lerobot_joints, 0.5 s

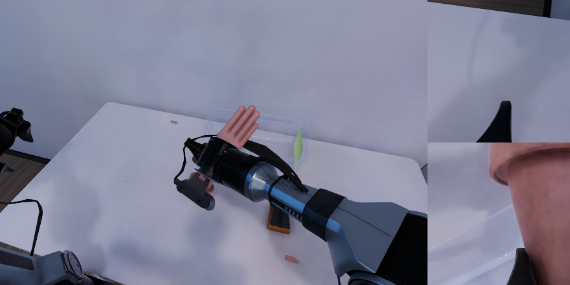R joints 59 122 -97 -34 45 -82, 343 107 132, 55 20 -81, 22 90 38, 42. L joints 51 82 -61 0 52 -47, 202 566 178, 21 27 -94, 96 12 25, 77. Camera 2 5 603, 65 19 -74, 28 -96 0
{"right_j1.pos": 59.4, "right_j2.pos": 121.9, "right_j3.pos": -97.3, "right_j4.pos": -33.8, "right_j5.pos": 44.7, "right_j6.pos": -81.9, "right_grip.pos": 42, "left_j1.pos": 51.1, "left_j2.pos": 82.4, "left_j3.pos": -61.0, "left_j4.pos": -0.4, "left_j5.pos": 51.8, "left_j6.pos": -46.5, "left_grip.pos": 77}

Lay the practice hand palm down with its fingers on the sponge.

{"right_j1.pos": 54.1, "right_j2.pos": 119.1, "right_j3.pos": -88.6, "right_j4.pos": -9.4, "right_j5.pos": 36.5, "right_j6.pos": -84.4, "right_grip.pos": 36, "left_j1.pos": 51.1, "left_j2.pos": 82.4, "left_j3.pos": -61.0, "left_j4.pos": -0.4, "left_j5.pos": 51.8, "left_j6.pos": -46.5, "left_grip.pos": 78}
